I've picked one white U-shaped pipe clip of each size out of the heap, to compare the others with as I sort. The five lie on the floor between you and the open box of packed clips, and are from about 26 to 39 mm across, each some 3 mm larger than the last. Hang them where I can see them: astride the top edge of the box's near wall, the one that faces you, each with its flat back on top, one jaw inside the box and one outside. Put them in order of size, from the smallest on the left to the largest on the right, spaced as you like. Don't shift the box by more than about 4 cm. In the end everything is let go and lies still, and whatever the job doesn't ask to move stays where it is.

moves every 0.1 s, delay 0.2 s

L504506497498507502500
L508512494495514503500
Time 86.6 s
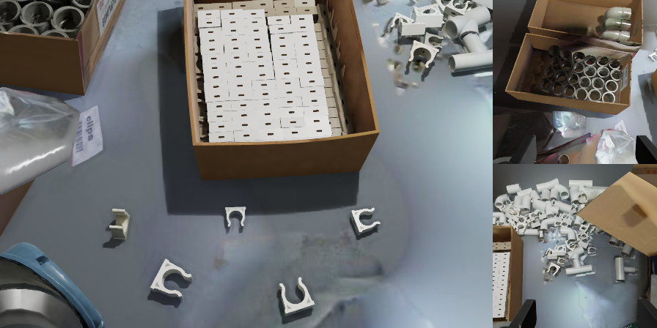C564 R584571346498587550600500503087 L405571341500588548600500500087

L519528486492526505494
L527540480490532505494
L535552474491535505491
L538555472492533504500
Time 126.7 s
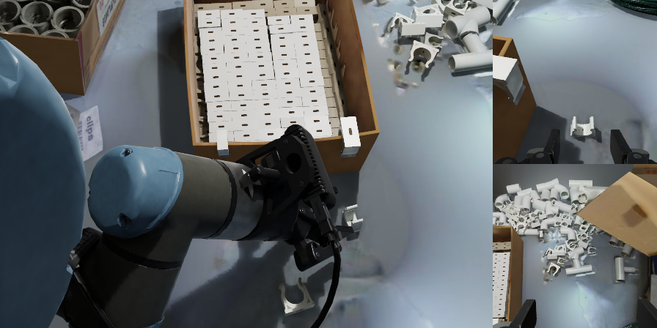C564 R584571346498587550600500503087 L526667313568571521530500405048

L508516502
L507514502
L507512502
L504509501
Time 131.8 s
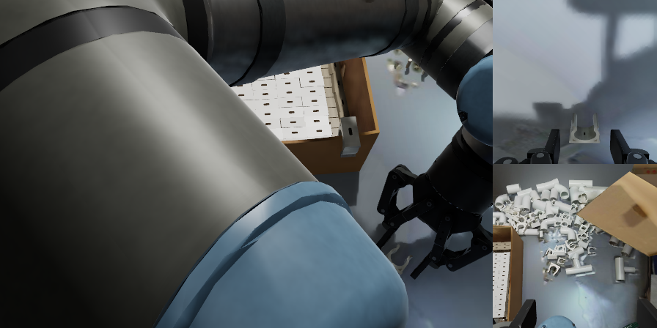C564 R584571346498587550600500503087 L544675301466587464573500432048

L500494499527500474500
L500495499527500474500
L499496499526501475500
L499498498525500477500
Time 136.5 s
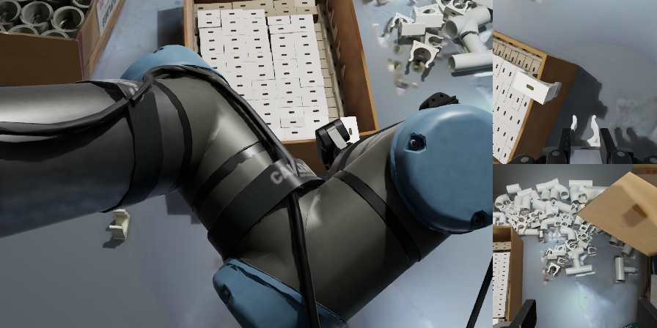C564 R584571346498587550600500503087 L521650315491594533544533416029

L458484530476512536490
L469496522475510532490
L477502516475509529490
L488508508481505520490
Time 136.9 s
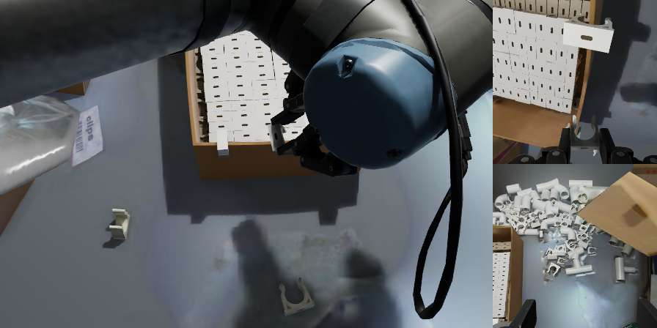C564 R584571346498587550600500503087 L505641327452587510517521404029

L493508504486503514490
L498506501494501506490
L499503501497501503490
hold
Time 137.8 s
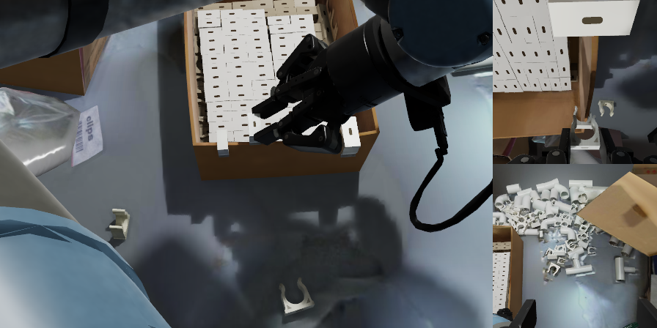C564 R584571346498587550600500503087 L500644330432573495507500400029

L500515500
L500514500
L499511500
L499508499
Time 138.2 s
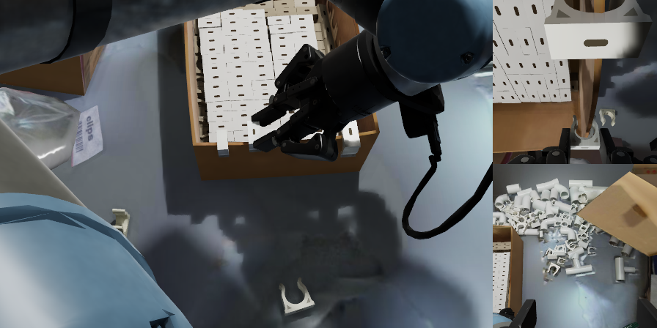C564 R584571346498587550600500503087 L500649330433574495507500400029

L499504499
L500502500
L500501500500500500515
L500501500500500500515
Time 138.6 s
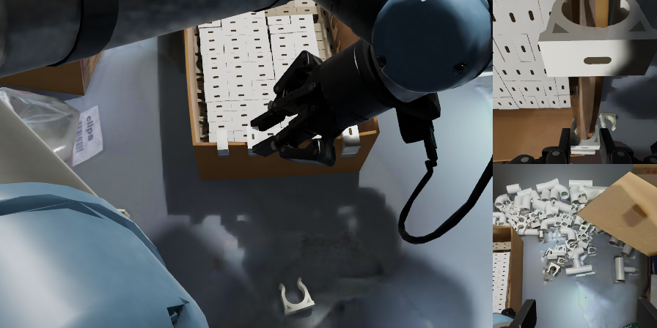C564 R584571346498587550600500503087 L500651330433574495507500400029

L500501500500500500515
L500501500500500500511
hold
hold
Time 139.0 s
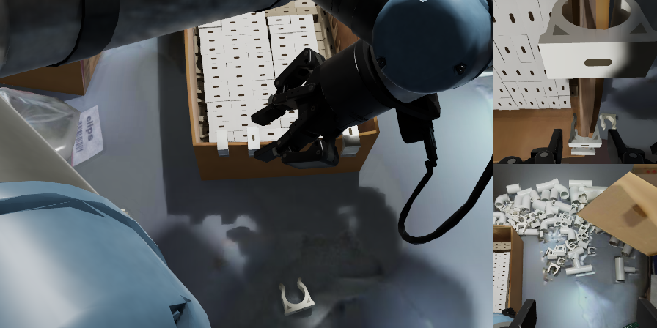C564 R584571346498587550600500503087 L500651330433574495507500400044

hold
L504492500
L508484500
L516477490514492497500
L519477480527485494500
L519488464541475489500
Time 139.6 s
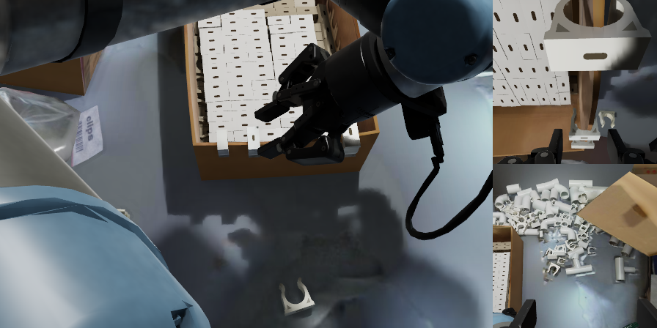C564 R584571346498587550600500503087 L502648329433574495508501400043

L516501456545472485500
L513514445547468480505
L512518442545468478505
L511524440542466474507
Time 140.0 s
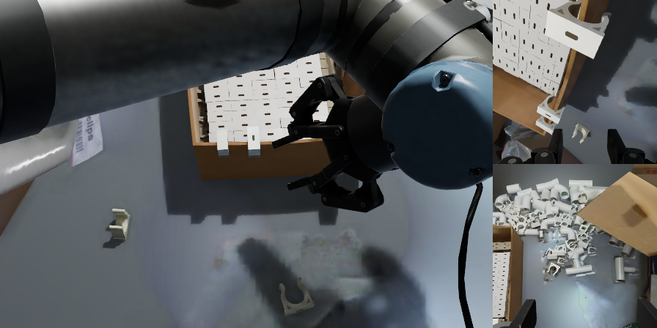C564 R584571346498587550600500503087 L508646316442580515540544420043

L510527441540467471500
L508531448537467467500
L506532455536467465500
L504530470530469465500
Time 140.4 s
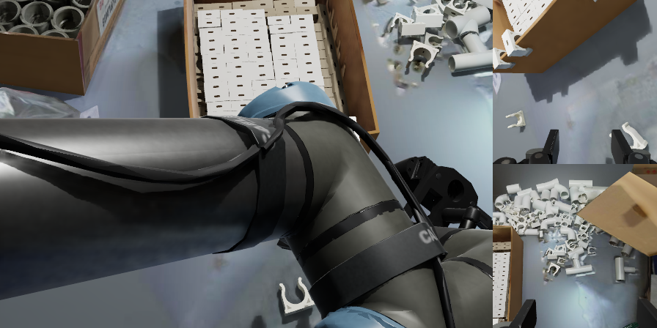C564 R584571346498587550600500503087 L512655295458582538581553475050

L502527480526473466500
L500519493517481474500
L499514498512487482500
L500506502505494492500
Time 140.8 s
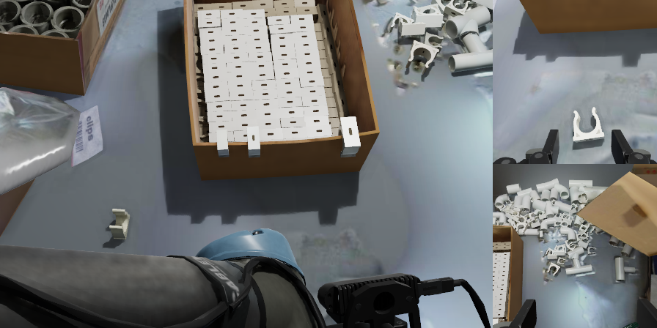C564 R584571346498587550600500503087 L514666284475579557596513523050

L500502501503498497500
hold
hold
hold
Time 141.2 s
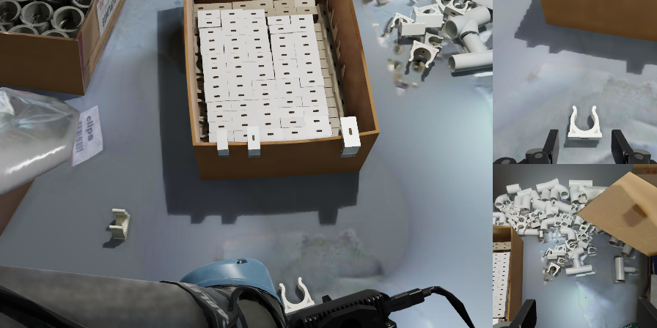C564 R584571346498587550600500503087 L514669284479577561595501532050

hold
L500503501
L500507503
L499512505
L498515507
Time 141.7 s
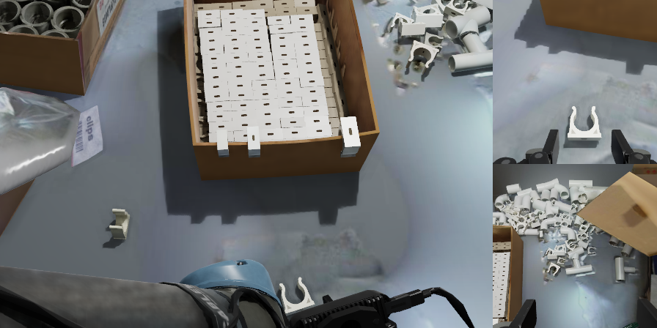C564 R584571346498587550600500503087 L514669284480576561595500531050

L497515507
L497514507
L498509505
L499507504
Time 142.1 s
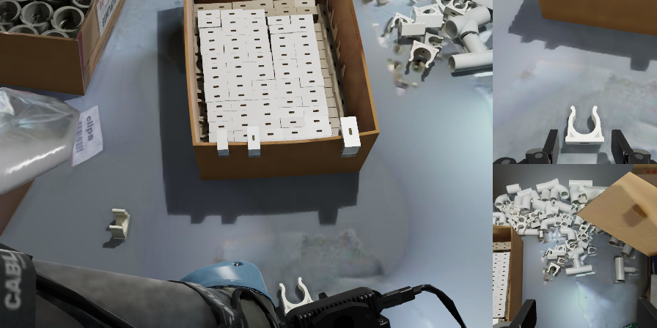C564 R584571346498587550600500503087 L513674286480576561595500531050

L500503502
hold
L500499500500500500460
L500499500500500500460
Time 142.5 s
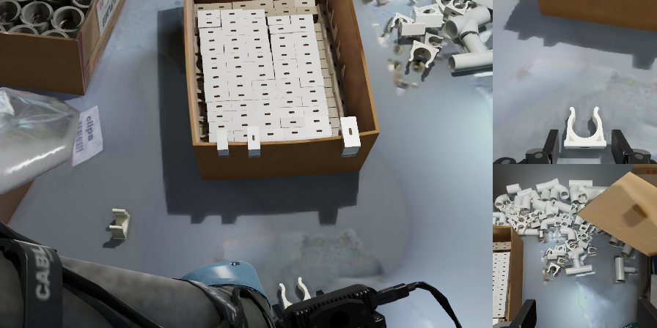C564 R584571346498587550600500503087 L513677287480576561595500531050

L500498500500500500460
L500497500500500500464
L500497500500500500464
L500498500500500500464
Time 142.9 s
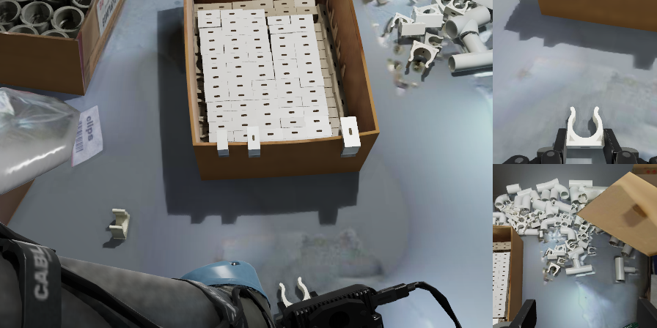C564 R584571346498587550600500503087 L513676287479576561595501531036

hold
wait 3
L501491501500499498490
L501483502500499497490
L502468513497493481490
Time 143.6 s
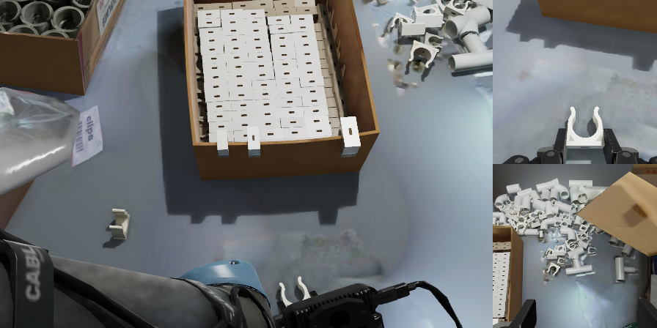C564 R584571346498587550600500503087 L513675287479576561595500531036

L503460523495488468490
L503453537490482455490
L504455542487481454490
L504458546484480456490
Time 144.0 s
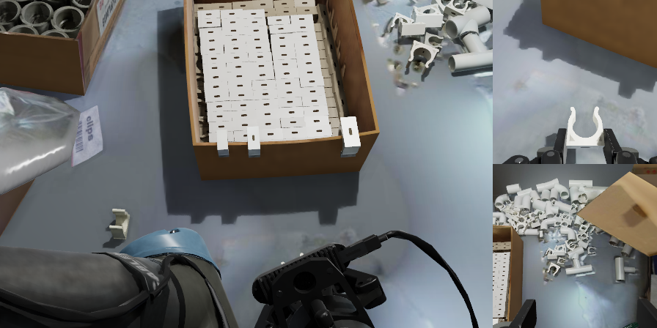C564 R584571346498587550600500503087 L514664293495582556588476542036

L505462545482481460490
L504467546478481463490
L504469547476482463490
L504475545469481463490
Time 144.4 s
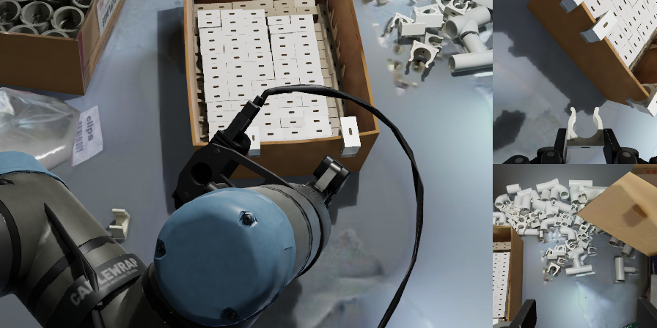C564 R584571346498587550600500503087 L515648310530585542552448568036

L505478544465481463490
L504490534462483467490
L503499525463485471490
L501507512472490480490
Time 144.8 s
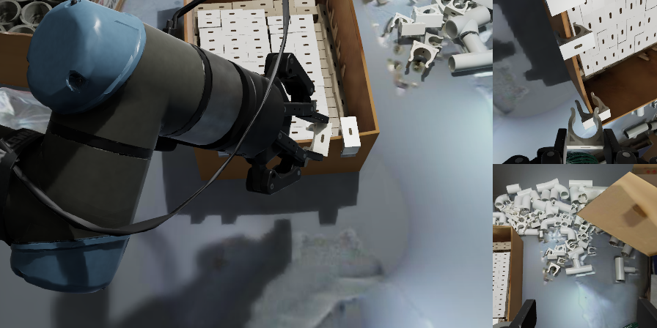C564 R584571346498587550600500503087 L517639326562576521510466593036

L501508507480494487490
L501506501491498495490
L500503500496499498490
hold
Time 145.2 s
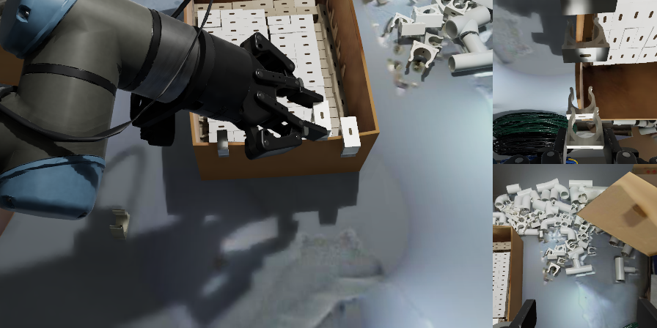C564 R584571346498587550600500503087 L517641331577563506494498600036

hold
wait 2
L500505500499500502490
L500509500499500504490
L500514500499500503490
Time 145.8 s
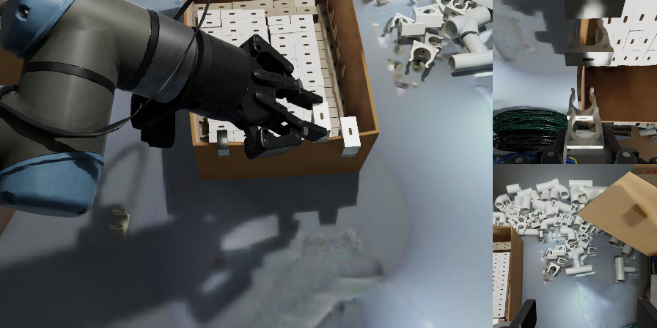C564 R584571346498587550600500503087 L517641331578563506493500600036

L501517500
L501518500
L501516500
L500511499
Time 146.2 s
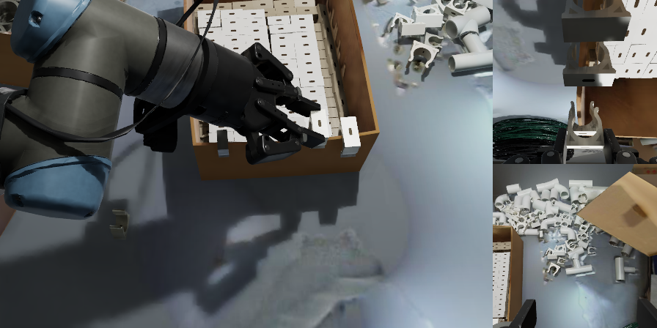C564 R584571346498587550600500503087 L517646331576565505493500600036

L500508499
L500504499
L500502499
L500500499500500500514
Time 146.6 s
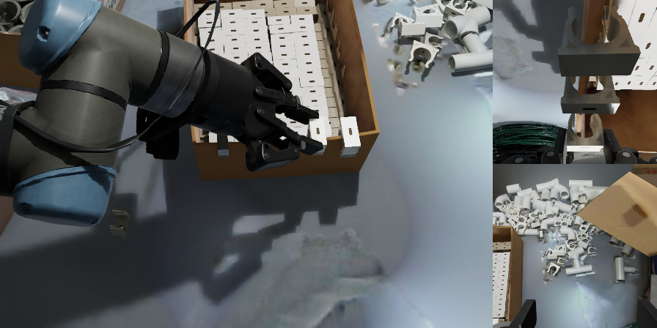C564 R584571346498587550600500503087 L517650331576565505493500600036

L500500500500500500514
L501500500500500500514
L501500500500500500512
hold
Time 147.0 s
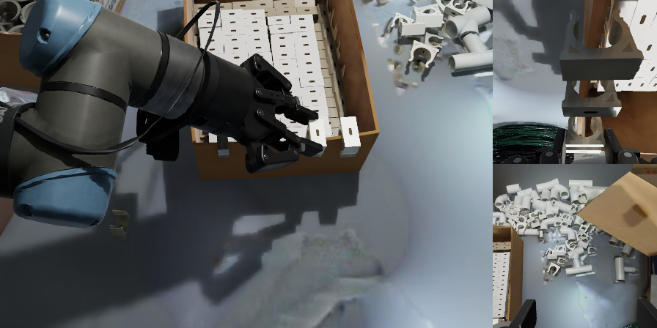C564 R584571346498587550600500503087 L517651331576565505493500600043

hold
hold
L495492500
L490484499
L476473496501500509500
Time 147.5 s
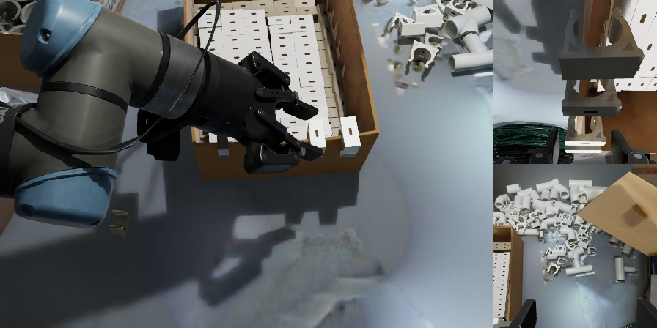C564 R584571346498587550600500503087 L517650331576565505493501600049

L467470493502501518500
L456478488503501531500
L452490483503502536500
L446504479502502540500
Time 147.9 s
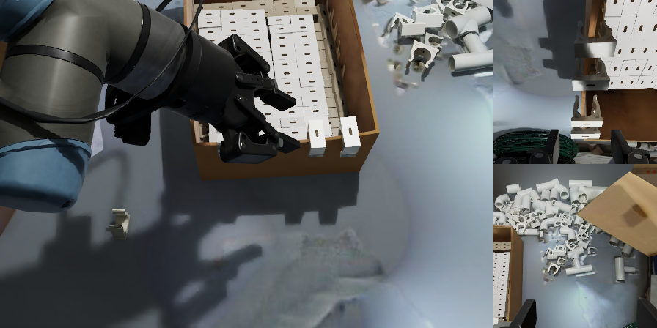C564 R584571346498587550600500503087 L508642329565576505494499600049

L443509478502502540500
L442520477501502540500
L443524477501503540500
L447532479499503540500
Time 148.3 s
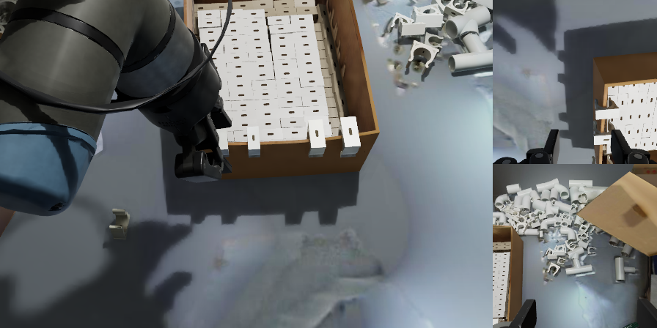C564 R584571346498587550600500503087 L488643321521598506498494600049

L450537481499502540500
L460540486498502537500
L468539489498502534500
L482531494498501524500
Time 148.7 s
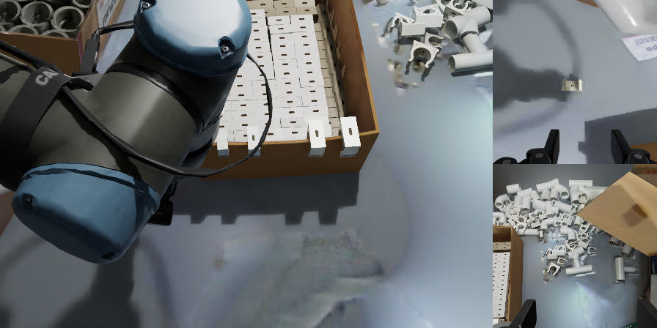C564 R584571346498587550600500503087 L469655314470595505504496600049

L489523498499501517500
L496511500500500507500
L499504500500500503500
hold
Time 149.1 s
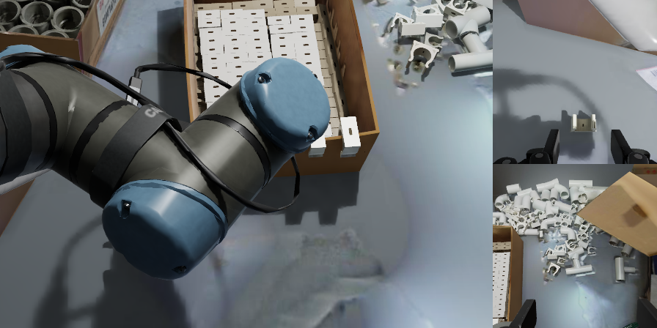C564 R584571346498587550600500503087 L462666311444583503506500600049

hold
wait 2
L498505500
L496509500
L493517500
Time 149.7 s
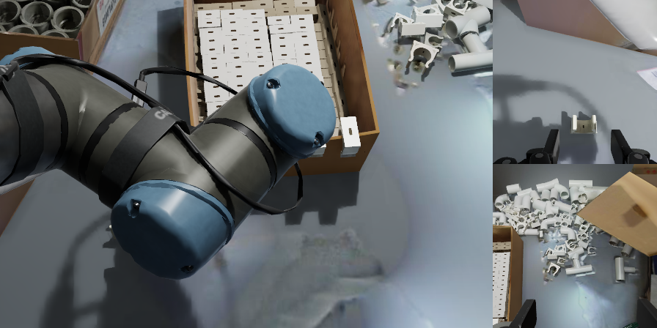C564 R584571346498587550600500503087 L462666311443582504506500600049

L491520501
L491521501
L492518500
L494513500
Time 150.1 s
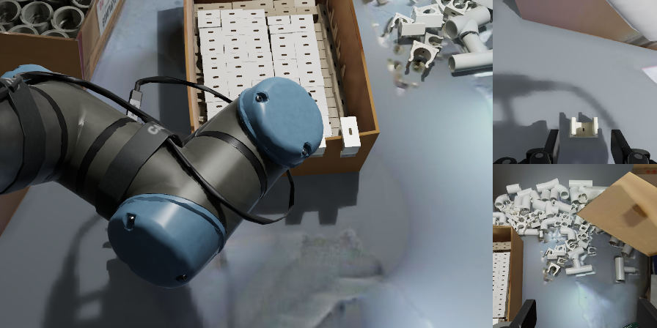C564 R584571346498587550600500503087 L460672312443582504506500600049

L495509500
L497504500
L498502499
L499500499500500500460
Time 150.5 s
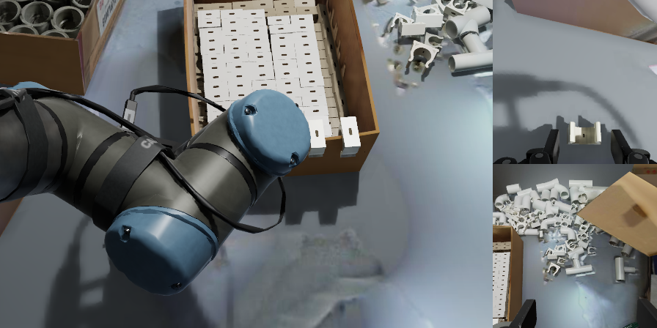C564 R584571346498587550600500503087 L458676312443582504506500600049

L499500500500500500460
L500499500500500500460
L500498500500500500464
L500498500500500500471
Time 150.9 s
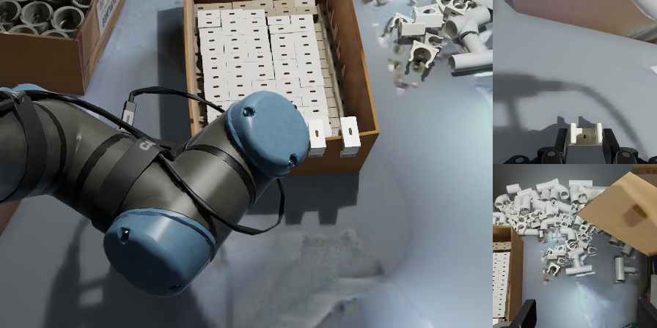C564 R584571346498587550600500503087 L458676312443582504506500600032

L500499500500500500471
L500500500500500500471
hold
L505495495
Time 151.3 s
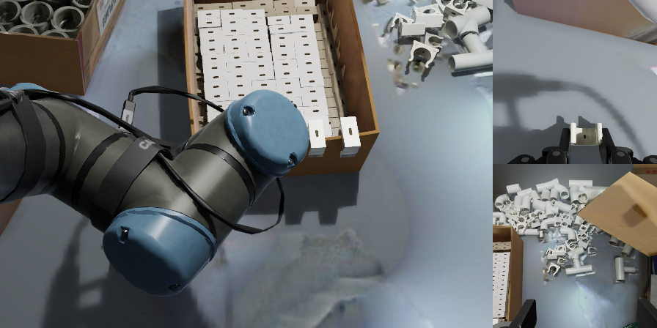C564 R584571346498587550600500503087 L458676312443582503506500600029

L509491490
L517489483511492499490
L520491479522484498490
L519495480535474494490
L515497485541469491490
